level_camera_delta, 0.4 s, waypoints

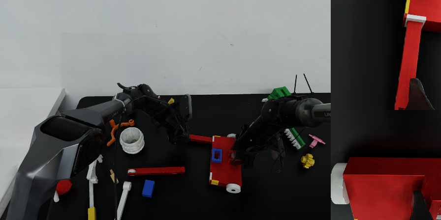R 196 583 332, -27 96 6, -20 0 -98, 36. L 47 564 411, 61 79 -4, -5 -1 -100, 36. Camera 635, -3 73 68, 100 4 0

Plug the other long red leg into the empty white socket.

R500500500500500500464 L445505458502491524501
